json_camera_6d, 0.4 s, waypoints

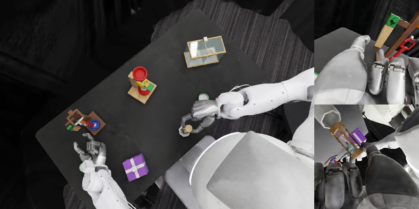R 146 111 851, -43 76 49, 83 54 -10, 32, tips -46 -76 199, -45 -117 199, -22 -77 98, -3 -78 93, 16 -85 82. L -369 168 886, -72 -69 -7, 54 -62 57, 42, tips -51 67 199, -51 117 198, -28 75 100, -8 77 94, 9 86 86. Camera 996, 0 -19 -98
{"right": {"position": [0.146, 0.111, 0.851], "rotation": [0.342, -0.367, 0.865, 0.835, 0.542, -0.100], "gripper": 0.032, "thumb": [-0.046, -0.076, 0.199], "index": [-0.045, -0.117, 0.199], "middle": [-0.022, -0.077, 0.098], "ring": [-0.003, -0.078, 0.093], "little": [0.016, -0.085, 0.082]}, "left": {"position": [-0.369, 0.168, 0.886], "rotation": [0.437, -0.370, -0.820, 0.536, -0.625, 0.568], "gripper": 0.042, "thumb": [-0.051, 0.067, 0.199], "index": [-0.051, 0.117, 0.198], "middle": [-0.028, 0.075, 0.100], "ring": [-0.008, 0.077, 0.094], "little": [0.009, 0.086, 0.086]}}

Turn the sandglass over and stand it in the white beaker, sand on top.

{"right": {"position": [0.110, 0.072, 0.785], "rotation": [0.154, -0.312, 0.937, 0.804, 0.591, 0.065], "gripper": 0.018, "thumb": [-0.046, -0.076, 0.199], "index": [-0.045, -0.117, 0.199], "middle": [-0.022, -0.077, 0.098], "ring": [-0.003, -0.078, 0.093], "little": [0.016, -0.085, 0.082]}, "left": {"position": [-0.308, 0.168, 0.842], "rotation": [0.522, -0.292, -0.801, 0.581, -0.566, 0.585], "gripper": 0.044, "thumb": [-0.051, 0.068, 0.199], "index": [-0.051, 0.116, 0.198], "middle": [-0.028, 0.075, 0.100], "ring": [-0.008, 0.077, 0.094], "little": [0.009, 0.086, 0.086]}}
